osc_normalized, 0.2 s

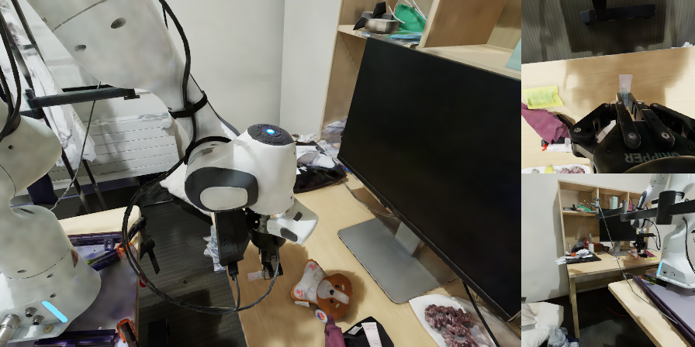R 430 -119 100, -1 0 -100, 11 99 0, 15. Camera 296 -464 635, 26 77 -58, 95 -33 0

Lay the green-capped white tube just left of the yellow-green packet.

[0.025, -0.269, -0.113, 0.000, 0.003, 0.042, 1.00]
